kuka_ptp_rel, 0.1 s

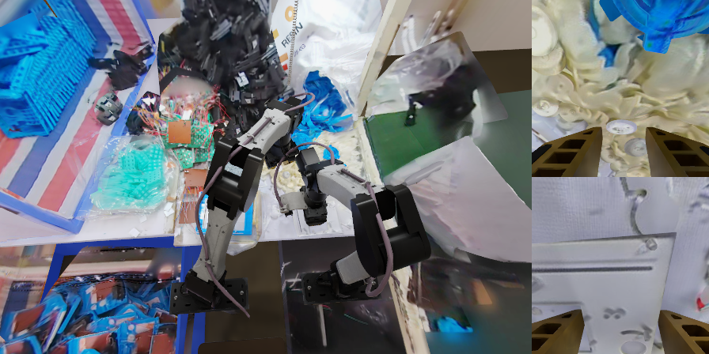R joints 14 88 44 -46 1 -80, 222 -126 11, 0 0 -100, 100 6 0, 54. L joints -30 130 107 -67 1 -45, 379 -42 38, 0 0 -100, 26 -97 0, 31. Camera -85 29 842, 46 -3 -89, -7 -100 0

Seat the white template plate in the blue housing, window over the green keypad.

R: GRIP(41.3)
L: GRIP(30.7)
